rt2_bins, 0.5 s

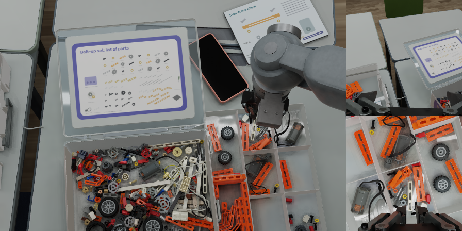R 492 -122 69, 0 -1 -100, 26 97 -1, 14. L 304 438 322, 76 -31 -57, -39 -92 -1, 101. Camera 117 82 1223, 32 -2 -95, -6 -100 0

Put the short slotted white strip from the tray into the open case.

0 128 128 98 128 128 128 219 128 128 128 128 128 128 0
